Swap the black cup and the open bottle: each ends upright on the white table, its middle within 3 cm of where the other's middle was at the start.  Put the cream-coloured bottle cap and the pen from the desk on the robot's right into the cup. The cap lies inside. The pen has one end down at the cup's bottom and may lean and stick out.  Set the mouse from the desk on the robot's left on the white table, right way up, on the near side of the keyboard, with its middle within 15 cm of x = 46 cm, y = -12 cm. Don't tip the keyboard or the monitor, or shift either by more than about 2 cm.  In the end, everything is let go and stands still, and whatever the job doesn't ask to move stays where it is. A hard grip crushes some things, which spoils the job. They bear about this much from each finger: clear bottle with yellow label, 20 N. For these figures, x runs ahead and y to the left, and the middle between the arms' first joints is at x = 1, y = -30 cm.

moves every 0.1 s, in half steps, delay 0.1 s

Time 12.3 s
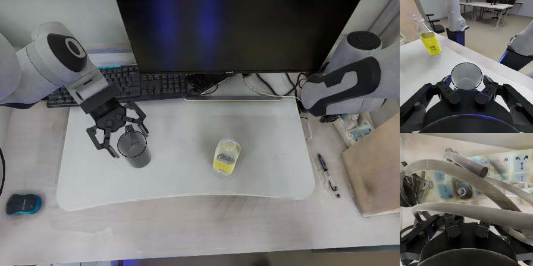C565 R603697360512599501520499402059e586553281 L459669315551562440425498434085e433551262

R496500502500506500460 L508508496506500502500
R494500501500504500460 L505506496507500500500
R496500499500502500460 L506504499507500500500
R498500499500502500465 L506504499507500500500
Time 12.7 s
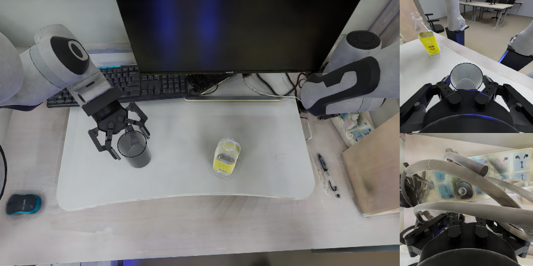C565 R602697360512599502518499402028e586553281 L459670314551562440425498434085e433551262

R498502499500500500473 L506504499
R501502498500500500474 L505502496
R501502498500500500474 L505500496
hold
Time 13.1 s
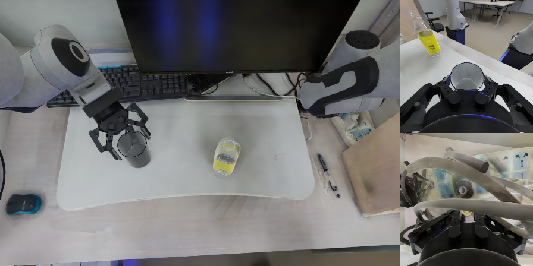C565 R602697360512599502518499402028e585553281 L460670314551563442425500434085e433550261

hold
hold
hold
R496472495 L499502502498500499460
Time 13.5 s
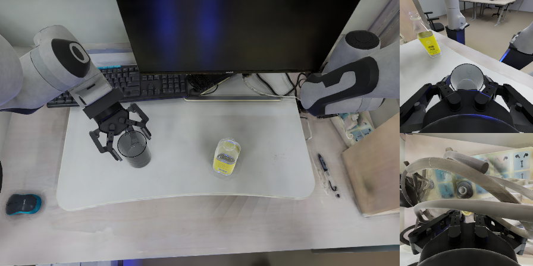C565 R602697360512599502518499402028e585553280 L460670314551564442425500434085e434549260

R493442490 L499502502498500499460
R489424485 L499502502498500499460
R481386474 L499478502498500499465
R476358461 L499452502498500499465
